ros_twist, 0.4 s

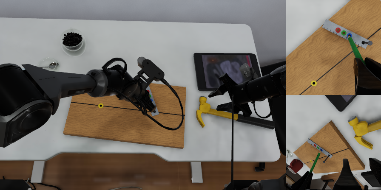R 304 -276 134, 13 49 -86, -68 -59 -44, 44. L 314 -33 130, 21 -22 -95, -72 -69 0, 9. Camera -10 -8 844, 42 -4 -91, -1 -100 4

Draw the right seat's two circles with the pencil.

right_twist: {linear: {x: 0.000, y: 0.000, z: 0.000}, angular: {x: 0.00, y: 0.00, z: 0.00}}
right_gripper: {position: 0.045}
left_twist: {linear: {x: -0.061, y: 0.042, z: -0.001}, angular: {x: 0.00, y: 0.01, z: -0.04}}
left_gripper: {position: 0.000}
